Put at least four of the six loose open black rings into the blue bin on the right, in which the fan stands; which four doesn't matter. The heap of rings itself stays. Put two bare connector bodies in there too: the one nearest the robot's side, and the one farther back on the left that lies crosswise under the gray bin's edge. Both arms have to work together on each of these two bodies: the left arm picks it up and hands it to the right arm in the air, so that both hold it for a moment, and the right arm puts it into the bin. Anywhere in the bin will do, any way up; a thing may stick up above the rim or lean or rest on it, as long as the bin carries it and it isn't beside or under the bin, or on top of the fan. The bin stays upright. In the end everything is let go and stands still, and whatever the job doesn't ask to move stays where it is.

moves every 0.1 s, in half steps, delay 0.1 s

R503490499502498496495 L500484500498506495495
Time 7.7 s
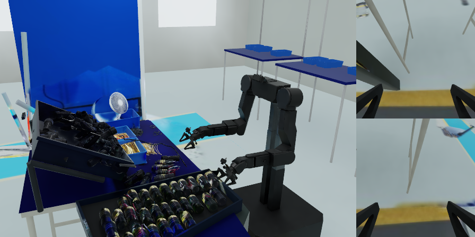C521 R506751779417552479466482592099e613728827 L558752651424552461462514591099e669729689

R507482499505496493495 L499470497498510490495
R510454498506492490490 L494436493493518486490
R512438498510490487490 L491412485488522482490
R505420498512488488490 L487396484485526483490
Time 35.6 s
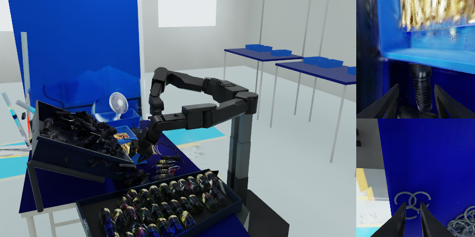C521 R466696709499600500410500456021e471615779 L444688597446584506580549535051e536627617

R501512503 L497520514502498494500
R502514501 L494520515502498494500
R502514501 L490516509
R502514501 L490518504
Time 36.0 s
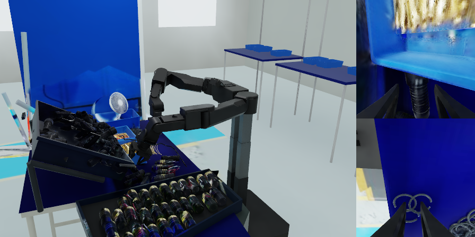C521 R466697709499600500410499456021e471616779 L443691598448585505581547536051e534628619

R502514501 L494518500
R500514500 L495516496
R500508500501500498495 L493512495
R500506500501500498495 L492510499
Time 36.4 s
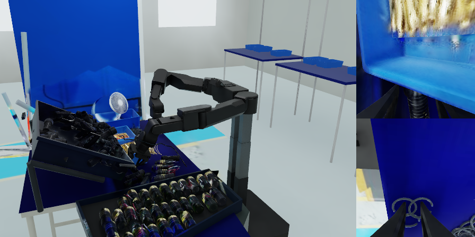C521 R466699709499600500410499456020e471618779 L441695599449586506581546536051e531630622

R502506501501500498490 L494510500500498500495
R500506500501502498491 L496510498500498500495
R500506500501502498493 L497510497500498500491
R500506500501502498495 L498510499500500500494
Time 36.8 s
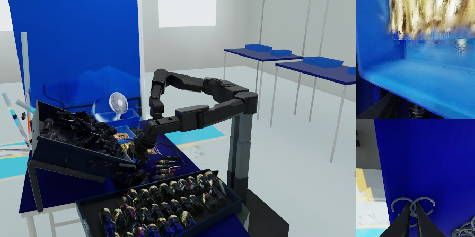C521 R467699709500600500411500455009e471618779 L440696599448585505581546537047e528631625

R499506502503500499495 L500510500500500500490
R499506502503500499495 L502508501501500498490
R498506504502502501495 L501506503501500498490
R499506502502500501495 L502506501499500497495
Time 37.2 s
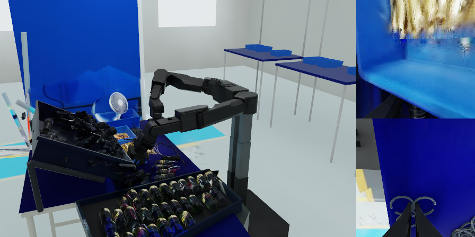C521 R467699709500600499410500456005e471618779 L439697599447585505580547537037e528631625

R500506504503500499505 L503506503501500498495
R498484504 L504506502499500497495
R496464505 L504506502501500498505
R478442511500500506500 L504506502
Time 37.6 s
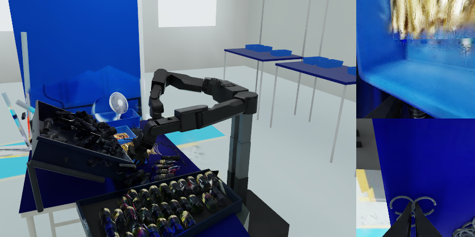C521 R467699709501600500410501457005e471618779 L439697599448585505580547537037e527631626

R460422514497500512500 L504504502
R450414516497504514500 L504506502
R445422518497506514500 L502506501
R444426520497504514500 L502504501
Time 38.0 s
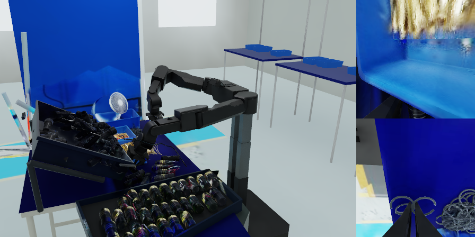C521 R461690714498600503410499457005e473612782 L439697599448585505580547537037e527631626

R441426521497504514500 L502504501e504502495
R461442512495504511500 L502504501e504502495
R458446513495504511500 L503498503
R452444521497500512500e515464515 L506492500
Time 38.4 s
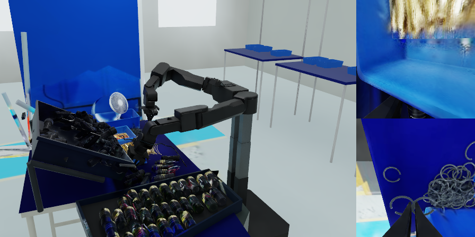C521 R453682718492600503409494458005e475608786 L439697599448586504580547537037e527632626

R434432529496506516500e518460518 L507486505
R425436534497508518500 L507478505
R427450535498506516500 L507470503
R429458536498504514500 L504462502
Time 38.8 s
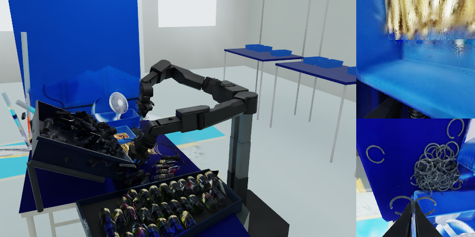C521 R443676724485599504409488459005e476604788 L440697600450586504581545537037e529632623

R427458535498504514500 L503454497
R427460535497506514500 L502444496500500506500
R430462534497506514500 L502440494499500508500
R438464529495506511500 L503422493498500510500
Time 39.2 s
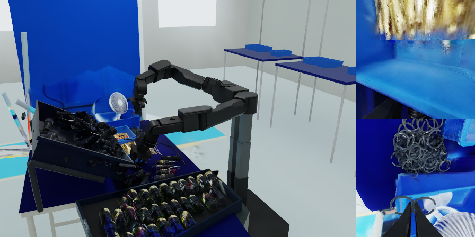C521 R429672731477597506410482460005e476605790 L443697601452588505583543537037e532631620

R447468524495504511500 L505408493500500511500
R469478513495504507500 L504400495500502511500
R490484502 L509400495498502510500
R500484496 L510406502498500510500
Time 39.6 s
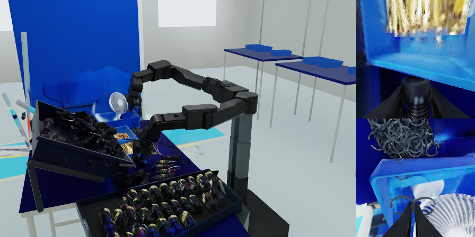C521 R421670736473596506410477463005e476605790 L447688601453588505583542537037e538627616

R500484496 L510412506498500510500
R500484496 L507422509498502510500
R499486497 L502426510499502513500
R499488497 L497436503499502513500
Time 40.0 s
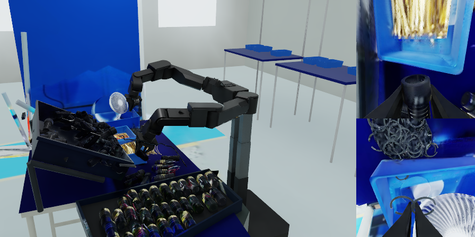C521 R421669736473596505410476463005e476605791 L451681603453588505583542537037e543625612

R500490500 L499440497498500510500
R500492500 L499440497496498509500
R498492499 L497438501498500510500
R499492497 L498438499500500511500
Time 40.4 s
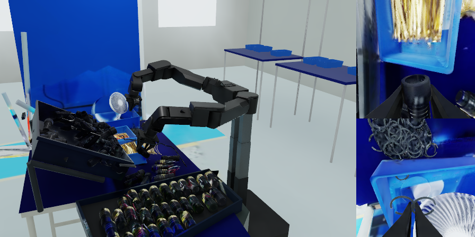C521 R421669736473596504410476463005e476605791 L452678605453588505583542537037e546625610

R499494497 L499440497497500512500
R501496498 L501440498497500512500
L497442497498500510500
L492446492498498510500
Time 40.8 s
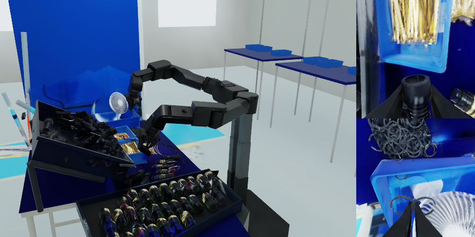C521 R421668736473596504410476463005e477605791 L454676607453588506583542536037e548624609

L490448492498498510500
L490452494498500510500
L490452492497498512500
L490452492497498512500
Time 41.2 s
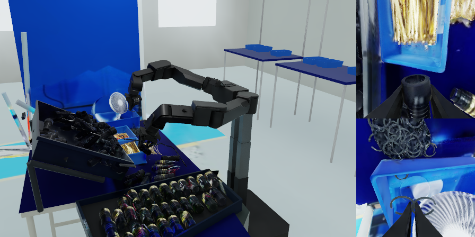C521 R421668736473596504410476463005e477605791 L454675607452588506583542537037e548624609

L495464491499500508500
L499482493e504486502
L500494496
L500498494
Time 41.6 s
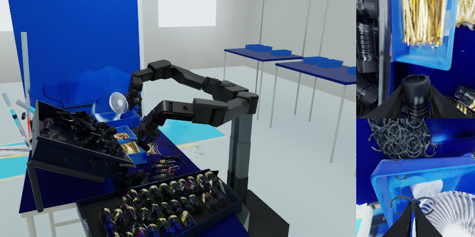C521 R421668736473596504410476463005e477605791 L453669606449586506581546536037e549622609

L502502496
L501502498
hold
hold
hold
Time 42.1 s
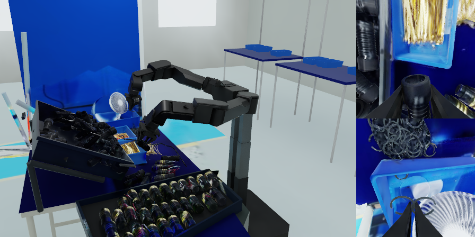C521 R421668736473596504410476463005e477605791 L453670606449586505581546536037e549621609

hold
hold
R499514502 L499494513494504500500
R498530504 L500492526487508501500
R499554508 L499488556478518502500
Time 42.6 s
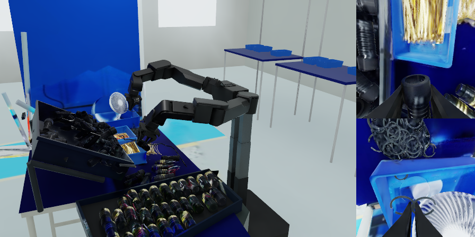C521 R421668735472596504410476463005e477605791 L453670606449586504581547536037e549621609

R501578513 L498486577471524501500
R504590517502500494500 L496484587469526502500
R503586514 L495484591467528501500
R504568510 L496486589467528501500
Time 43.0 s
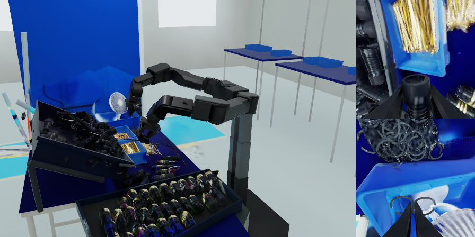C521 R420680737471596504411474463005e474611792 L453666617447585493583553516037e550619609

R505556509e490542509 L492486598467530501500
R503534508501498498514e492530508 L491486600467530501500
R505522504502500496509 L492488598467528501500
R502512505503500499505 L493490595465528501500e462494530
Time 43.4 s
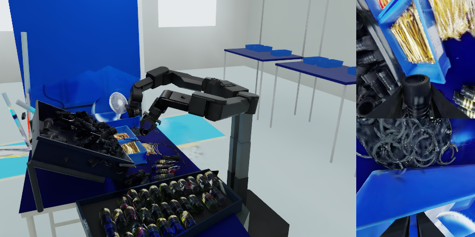C521 R420688738472596504411475463011e473616794 L453664631445581482583555490037e546616612

R501510503 L495492595465528501500e460494533
R502490501 L494494599471528501500
R503470497 L494496597470528500500
R502444490 L496492583471524503500
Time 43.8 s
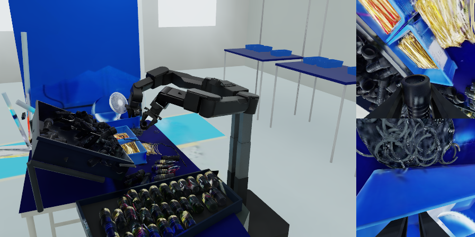C521 R420687738473596504410476463014e473616794 L452662646441576473580550466037e540614618

R499422487499502502500 L498496573473522502500
R497424486 L498500562476520501500
R505440472497508501540 L496500563476520501500
R518450457493516497540 L499500566476520501500
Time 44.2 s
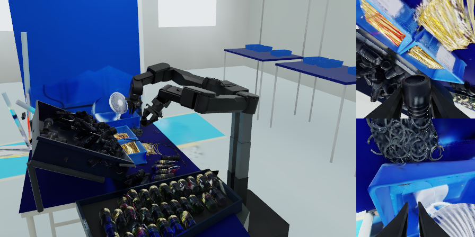C521 R422674735474597503409477465021e475609793 L451662657436570468574543448037e534612625

R522456451494514498527 L499500566476520501500
R527460446494512498508 L497500564476518501500
R533466440493514497500 L497500564476518501500
R533468440493514497500 L499500566478520502500
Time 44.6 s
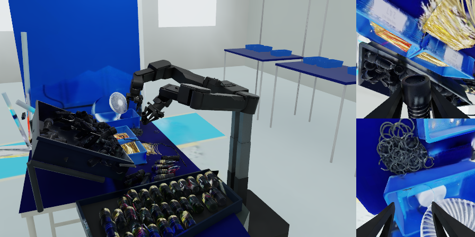C521 R426665726477597499405478480053e477604789 L451662667433565464568534435037e529609632

R536468439492514494500e513462462 L497500564477520503500
R535464436492516494500e517460459 L498502562476518501500e476472559
R533464442496516498500 L500502563476518501500e478466564
R535468441493514497500 L499496556480516502500
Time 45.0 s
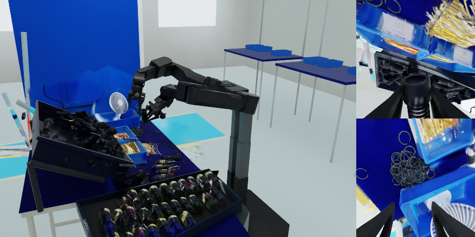C521 R432658714482598495402481495053e479598782 L451662677428559462560524424037e525606640

R538470440492514494500 L500500543487512501500
R537462437491514496500 L500504532489510500500
R536460435491514496500e519466458 L499500523491508501500
R537462435491516496500e522466457 L501498520496506500500e498480525
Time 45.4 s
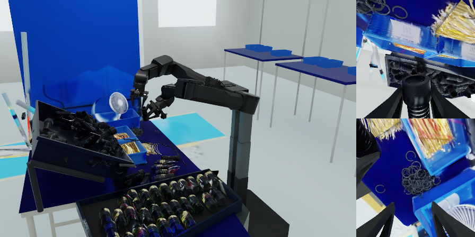C521 R439652703486598490401487510053e481594777 L450662682426555462555518419037e523603647

R531464441494516500500 L501500513e502478522
R535470441492516494500 L502496512495504502500
R536468439491516496500 L502502516
R534462438490514498500 L502504516
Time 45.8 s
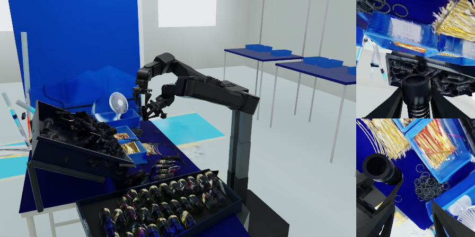C521 R445646692488598486404492525053e484590770 L450661682425554461555517418037e523601649

R524472458494506500500 L503504514
R511502468496504500500 L501502507
R504520469494508498500
R511526468497506497500 Le502488510
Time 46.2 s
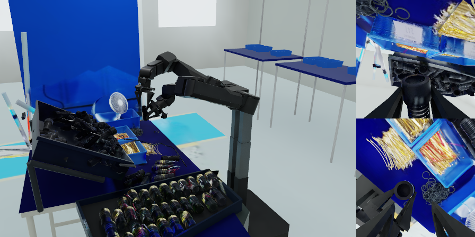C521 R449642685487598482405493531053e486588766 L451662684425554462553517417037e523601650

R510532472500504496500 Le502488512
R507524483 L500496496
R502522490 L499494497
R499520493 L500496500
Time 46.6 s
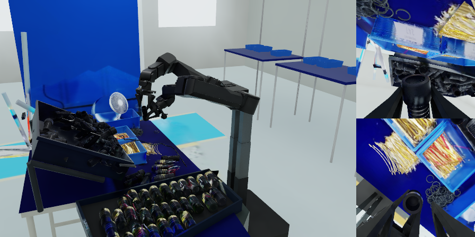C521 R450646680488597481406495535053e485589762 L450662685425554463553517417037e523600651

R499526493e484522496
R499528493e484524496
R503528493
R498524495
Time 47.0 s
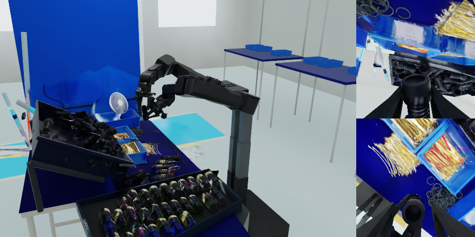C521 R450649679488597481406496535053e484592762 L450662684424554462553517417037e523599651

R498518495
R499516497501500498495
R499512497500500500495
R499510497500500500490
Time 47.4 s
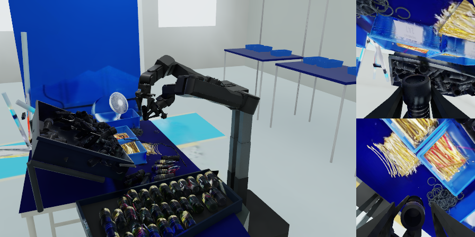C521 R450650679488597480406496535051e483593761 L450662684424554462553517417037e523599651

R500510500503500499490
R500510500503500499490
R501508498500500500490
R502506496500500500490
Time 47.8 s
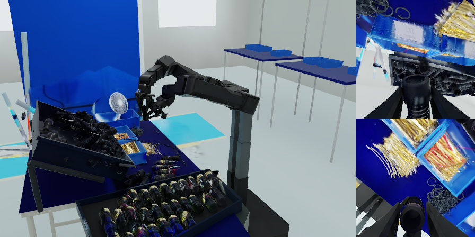C521 R449651679488597480407496535036e483593761 L450662684424554462553517417037e523599651

R503502499502498501490
R503502499502498501490
R501500498500500500490
R501500498500500500495
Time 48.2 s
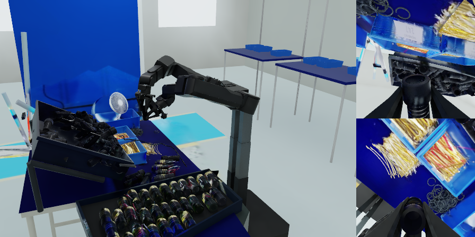C521 R449651679488597480407496535028e483593761 L450662684424554462553517417037e523599651

R500502500500500500495
R500502500500500500495
R502500501501500498505
R502500501
hold
L500500500500500500522
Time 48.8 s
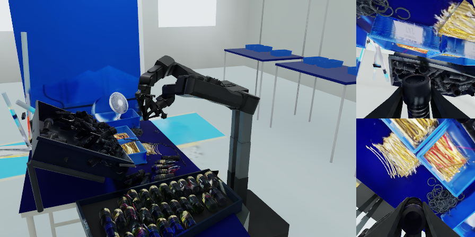C521 R449651679488597481407496535027e483593761 L450662684425554462553517417037e523599651

L500500500500500500522
L500500500500500500515
R498496499
R498496499
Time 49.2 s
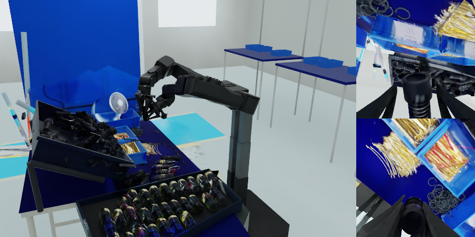C521 R450652678489598481406496535027e483594761 L450662684425554462553517417057e523599651

R500496500
R500496500
R500496500
R498496499
R477498499 L509494504
R456498497501500503500 L518486509
R446504525502504505500 L528478510500502500495
R452512554504506506500 L534478507501502498495
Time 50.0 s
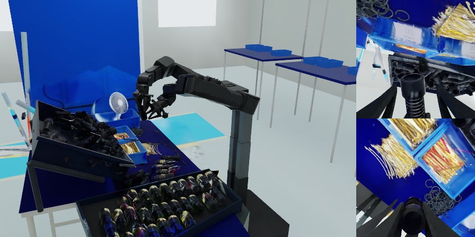C521 R446651678488597481406495534027e482594760 L453661685425555462554516417057e524598651

R456512575507506505500 L538480503502502496495
R470508557506504502500 L523484497
R476506553505502504500 L517494475504502495500
R475504561506500507500 L519508460509504489500
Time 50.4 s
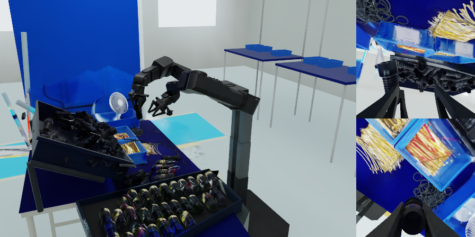C521 R439653688485598485407492536027e481595766 L459659687426557464553514416051e527594650

R466504577506502507500 L523508449509504489500
R469496559502504505500 L517512464508502492500
R476496553504502506500 L518516473506504490500
R475498561506500507500 L520518467508506486500e524502462
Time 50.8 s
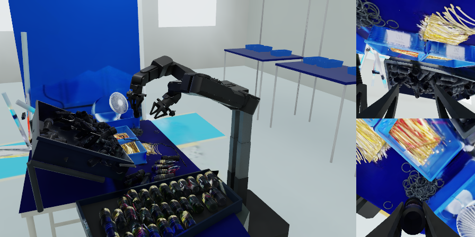C521 R434655699482598488408488537027e480595773 L462660680430564468551514415051e531595641

R469498574506502507500 L523518455511504485500e534498454
R470496561502504505500 L516508457505500493500
R475498555502502505500 L516506461505500493500
R473498560506500507500 L520512461505504487500
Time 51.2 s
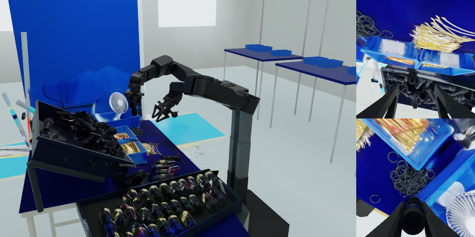C521 R429656709480598492409485538027e480596779 L465663675434571474549515414051e534596635

R469500576506502507500 L523514449508502486500e538494461
R471496559502504505500e499510545 L518508462508500492500e531486476
R478506554502504505500e497516544 L518508457501502492500
R480518553502502505500 L521512455505506487500
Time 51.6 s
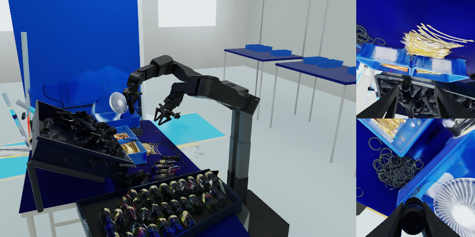C521 R424657721476597496410479537027e480596786 L469665669440577479548514414051e539595630

R482536564 L527516444508502486500
R489554558 L528516438508502486500
R496570546 L529518441507504483500
R506566533e487542531 L526516448505502487500
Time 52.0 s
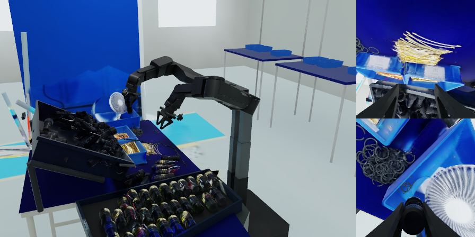C521 R420662731473596496411476538027e479600794 L473669661449585488544514411051e546594624

R507566531e485546531 L525514445505502487500
R505566526 L531518441509506482500
R504550521 L525514445505500487500
R505540515 L524514436505498487500e535522462
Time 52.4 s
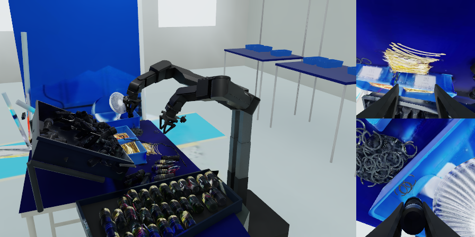C521 R420673735473596497410476537027e477607798 L477672654458591495540514409051e552593620

R503536510 L527518440510506480500e537528457
R504530512503500499514e493526512 L535530426515500478500
R504520512504500500513e495522513 L532532418510500480500
R503506503498500499509 L533530420511502479500e536536461
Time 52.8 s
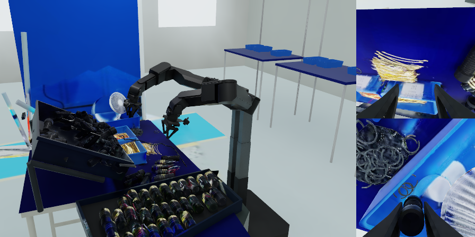C521 R420679737473596498410476537031e476610799 L483675644470595502537514408051e559596614

L531526420511502479500e535546456
R505486504 L532530422517500479500
R507474505 L525526428512502481500
R504474502 L516518444505496489500
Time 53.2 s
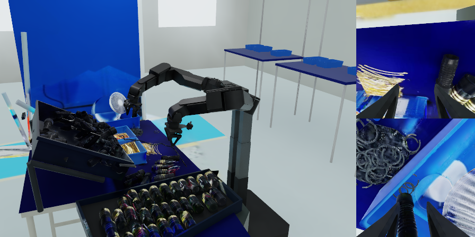C521 R420679737474597499410476537039e476611800 L491680630489598513532516407051e565603607

R503458497 L515520452504496491500e517544475
R505452498 L518520462505500489500e518550471
R503450497 L513518469511496494500
R503458497 L510508471504498495500
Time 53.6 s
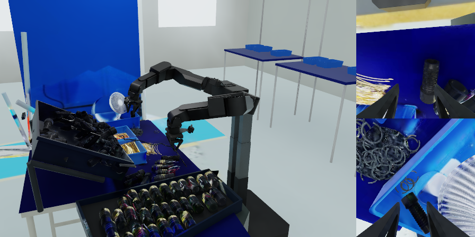C521 R421673737474597499410477537039e477609800 L494684623498599516532516407051e567608604

R503466499 L505504472502498496500
R503472499 L508506475
R503472497 L508508475501496498500e512520487
R503474499e509476499 L511510479503498497500e512522487
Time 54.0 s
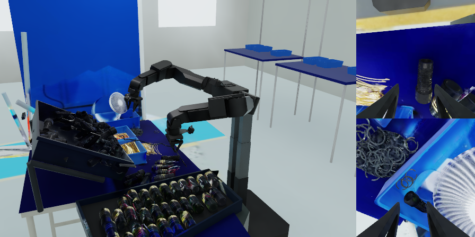C521 R422669737474597499410477537039e478607801 L494684620500599517531516406051e567609604

R503472497e510474497 L509512482506498496500
R499474502 L508506480
R503484497 L505506483
R502490496 L506506485
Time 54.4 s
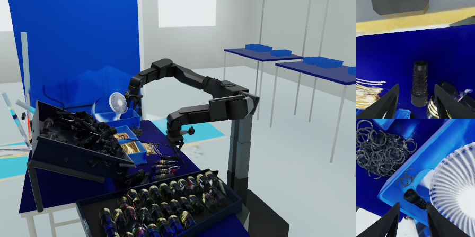C521 R422665737474597497410477538039e480604801 L495684619502598519531517406051e568611603

R502490496 L506506485
R502492496 L507508488
R502492496 L507508488
R502492496 L506506492
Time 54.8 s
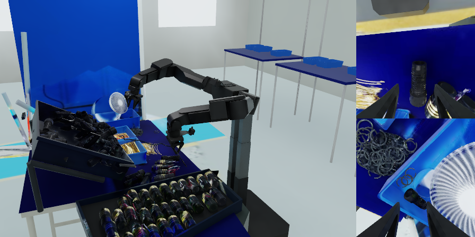C521 R422665737474597498410477538039e480604801 L496685618503598519531517407051e568612602

R502494496 L502502494
R501498498
hold
hold
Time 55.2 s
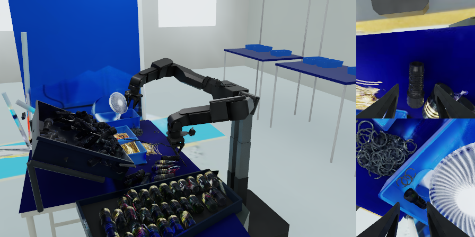C521 R422664736473596498410476538039e480603801 L496685617503598519532517407051e568612602

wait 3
L499516502500502500500
L498532504501506498500
L499546508
L497548512
L499542513
